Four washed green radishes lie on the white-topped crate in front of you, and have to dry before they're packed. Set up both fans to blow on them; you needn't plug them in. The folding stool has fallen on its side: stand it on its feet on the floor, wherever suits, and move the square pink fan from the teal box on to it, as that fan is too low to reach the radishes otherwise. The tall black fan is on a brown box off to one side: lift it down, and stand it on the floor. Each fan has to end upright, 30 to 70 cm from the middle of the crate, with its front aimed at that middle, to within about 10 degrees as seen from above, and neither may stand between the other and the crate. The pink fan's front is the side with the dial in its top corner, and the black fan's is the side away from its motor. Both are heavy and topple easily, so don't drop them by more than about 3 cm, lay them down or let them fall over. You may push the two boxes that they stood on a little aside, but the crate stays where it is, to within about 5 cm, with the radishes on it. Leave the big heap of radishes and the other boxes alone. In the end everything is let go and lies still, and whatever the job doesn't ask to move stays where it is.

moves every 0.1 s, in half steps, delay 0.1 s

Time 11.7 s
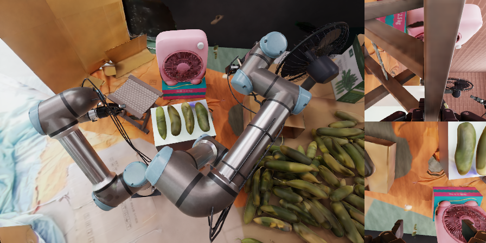C562 R560668397494589545400497493087 L401755409597500524500400500021

R499508528494510506474 L496500494500500500534
R498512540492514508490 L493500488500500500534
R497520560485520513489 L481500473500500500525
R497526578481526517500 L474500461500500500509
R496532598477534521500 L464490448
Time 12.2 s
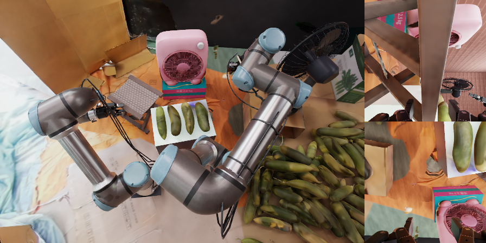C562 R560669402493590542400493499061 L400755407597500524500400500055

R495538614475540523500 L459480440
R494542624473544525500 L462448444
R492546632473548525500 L466418450
R492548636473550525500 L477384473502504508500
R492550638471550523500 L484360491501508514500
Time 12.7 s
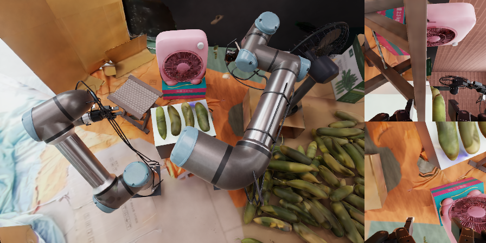C562 R559675419489594532404482521061 L394749400597500525500400500055

R490552640471552523500 L499362526507516526460
R490552640471552521500 L508370554512524539460
R488554638471552521500 L528400595526534549460
R488554638473552521500 L544426626537540558490
R488554638473552521500 L561456655549546558460
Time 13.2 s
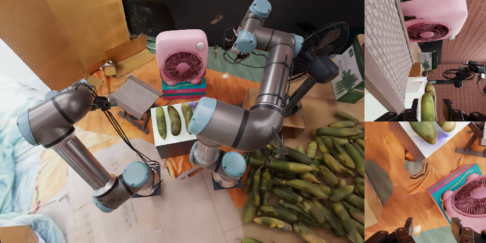C562 R558682439485597521416476549061 L394731404598513516514401495032

R488554638473552519500 L574478673560550557476
R486554638473552519500 L586498686566552553485
R486556638473554519500 L592510692570554549485
R486558638473554519500 L595522694570554547500
R486558636473552519500 L595530696572556543500
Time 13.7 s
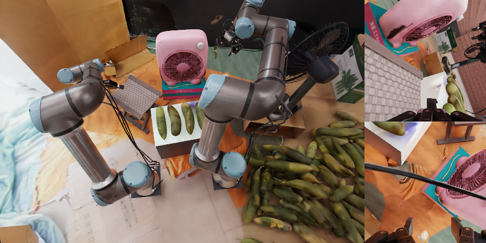C562 R557690460479597513435477573061 L404727430592539499536415461000

R484560635475552521500 L595538696570556541500
R484564633475552521500 L595546694570556539500
R484568631475550525500 L594560692570554537500
R486570628475550527500 L590570690569554535500
R489570618477546529500 L582592680571554529500
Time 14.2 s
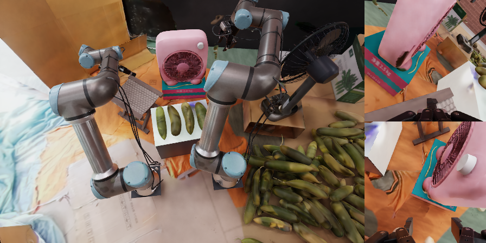C562 R555699480471596506460482590061 L418733458580560492534444424000

R491570608479542531500 L575608669571554523500
R494562592483536529500 L560620645569550513500
R499556578487530527500 L547626622566548507500
R501544558489524524500 L530610589554538500500
R502536544493518520500 L519594563542530498500
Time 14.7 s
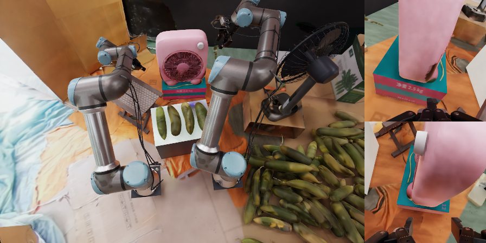C562 R553709496458591504482487598061 L428749482571570495515478404000

R503524528495512514500 L512566539528520497500
R503516516498508508500 L507542522518512497500
R502508510 L505524512510508498500
R502504504 L504512506506504498500
R502502504 L504506504
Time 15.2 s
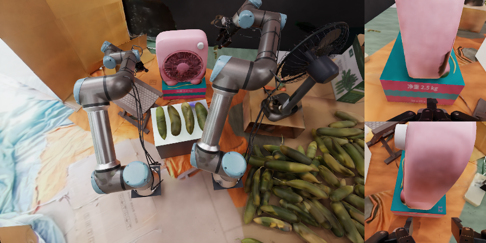C562 R554712500453588505489489599061 L429758488572570498505492400000

L504504504
L504502502
hold
hold
hold
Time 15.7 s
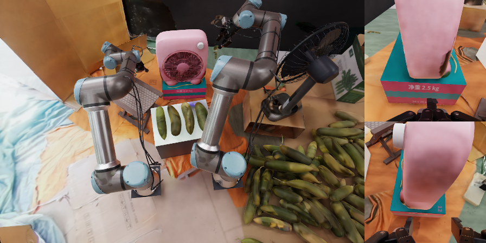C562 R554712500452588505490489599061 L430759488572570499504494400000

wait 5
R494508498502498500500 L506506500
R490514496506498502500 L514512499
R478532493512498503500 L532530499
R466544490520498505500 L550546498
R455562486528498507500 L566564497502500500500
R445574484534498510500 L580578496
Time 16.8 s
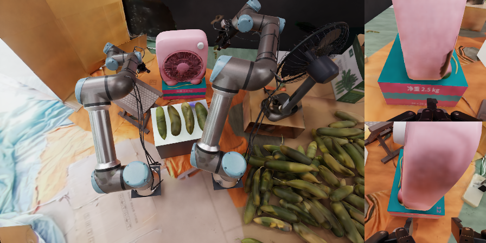C562 R552716500451587508489485598061 L433762488572570499505493400000

R441580481536496510500 L586582496504502500500
R439580481536496510500 L588584494
R445572484532496509500 L582574496
R449562486528498507500 L574566495
R458548488522498507500 L562552497
